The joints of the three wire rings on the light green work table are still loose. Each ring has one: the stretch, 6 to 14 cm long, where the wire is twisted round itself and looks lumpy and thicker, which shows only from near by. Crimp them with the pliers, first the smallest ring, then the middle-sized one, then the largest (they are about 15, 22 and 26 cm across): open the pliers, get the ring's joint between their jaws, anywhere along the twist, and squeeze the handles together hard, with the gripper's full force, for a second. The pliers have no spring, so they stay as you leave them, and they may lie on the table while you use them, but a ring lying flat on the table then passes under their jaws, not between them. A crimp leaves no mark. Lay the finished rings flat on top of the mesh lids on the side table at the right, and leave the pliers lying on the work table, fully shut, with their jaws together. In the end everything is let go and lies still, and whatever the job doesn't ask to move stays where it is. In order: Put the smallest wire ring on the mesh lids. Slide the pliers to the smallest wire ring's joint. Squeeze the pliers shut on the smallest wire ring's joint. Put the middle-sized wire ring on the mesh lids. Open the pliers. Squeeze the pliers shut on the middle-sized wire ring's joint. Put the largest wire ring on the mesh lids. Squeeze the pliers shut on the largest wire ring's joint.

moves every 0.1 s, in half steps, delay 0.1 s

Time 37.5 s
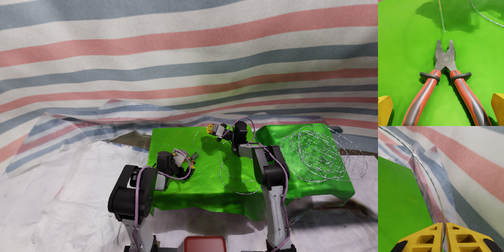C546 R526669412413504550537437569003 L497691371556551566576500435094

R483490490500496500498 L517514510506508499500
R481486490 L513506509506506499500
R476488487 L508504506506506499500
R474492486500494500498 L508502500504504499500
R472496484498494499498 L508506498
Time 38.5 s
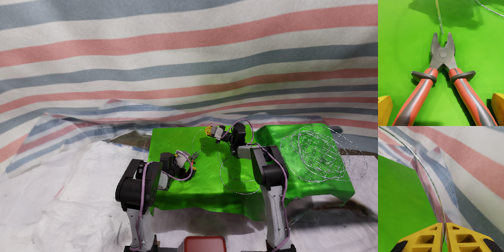C546 R524670410413503549536437569003 L499696372557551564575500434094

R481500488494494499498
R481500488494494499498
R483500490494496499498
R490500492
R495498495
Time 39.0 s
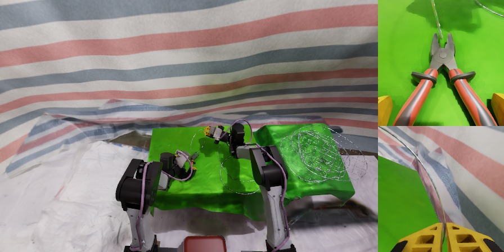C546 R522670409412504548535438570003 L499696372557551564575500434094

R497498497
hold
hold
hold
hold
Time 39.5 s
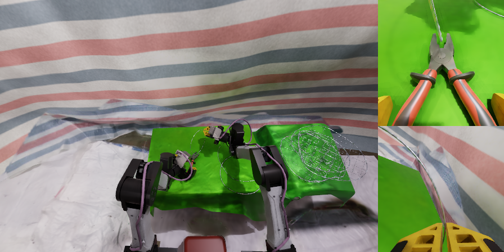C546 R521670409412505548535439571003 L500696372558551564574500433094

hold
hold
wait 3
L500500498500500500460
L500500498500500500460
L500500498500500500460
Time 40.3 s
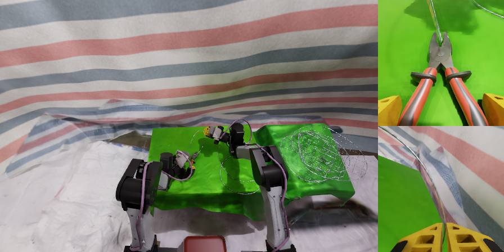C546 R521670409412505548535440571003 L500696372558550564574500433070

L500500498500500500460
R497496497 L500500498500500500460
R497496497 L500500498500500500460
R497496497 L500500500500500500460
R497496497 L500500500500500500460
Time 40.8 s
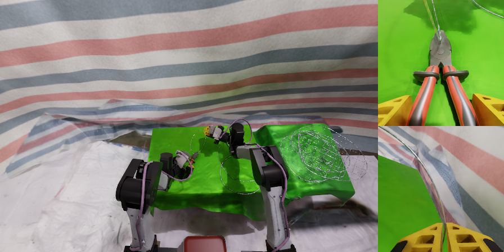C546 R522670409413506549536440571003 L500696372558550564574500433056

R497496497 L498500500500500500460
R497496497
R497496497
R497496497
R497496497
R497496497
R497498497
R497496497
R497498497
R497498497
R497498497
R497498497
hold
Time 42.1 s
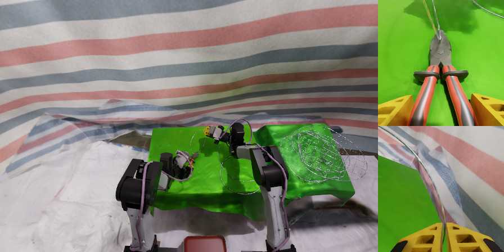C546 R522670409413505548536439571003 L500696372558550564574500433054

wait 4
L502500500500500500514
hold
L500500500500500500505
R507504511498508499498 L498500500500498500493
R515506519496512499498
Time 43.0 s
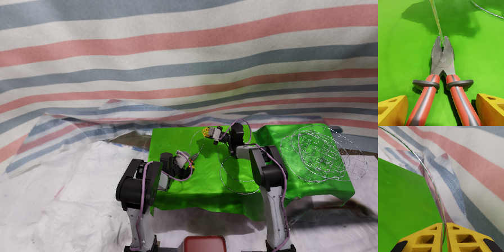C546 R519669407410504543531438572003 L500696372559550564574500432063

R514506517496512499498 L498500500500498500504
R514506517498512499498 L498500500500498500508
R514504515498510499498 L498502500500498500507
R512504514498508499498 L498500500500498500513
R511502512500508500498 L498500500500498500511
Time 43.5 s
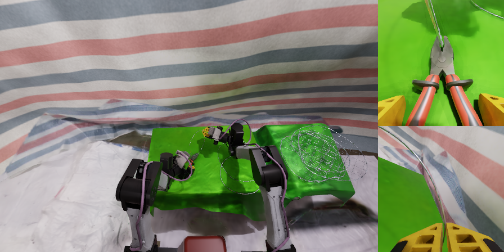C546 R520670407410505544532439572003 L500696372559550564574500432071

R509500510 L498500500500498500521
R508498506 L499500502500498500515
R505498505 L499500502500500500508
R502498501
hold
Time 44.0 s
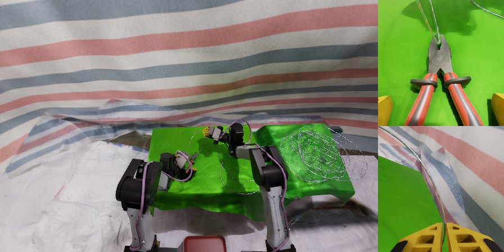C546 R520670408412505547534439572003 L500696372558550564574500432094

hold
R502492500
R504488501
R509472502504500501498
R515456505508502500498
R527430510511504502498
